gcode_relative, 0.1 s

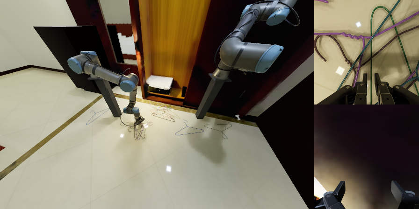R 149 -709 1064, 86 14 -49, 12 -99 -8, 87. L -171 265 17, 0 0 -100, -80 60 0, 17. Camera -891 -8 1075, 73 2 -68, 3 -100 0

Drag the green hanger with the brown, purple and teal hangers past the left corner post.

T2 G91 G1 X0.0 Y0.0 Z-1.4 A0.0 B0.0 C0.0 S17.6
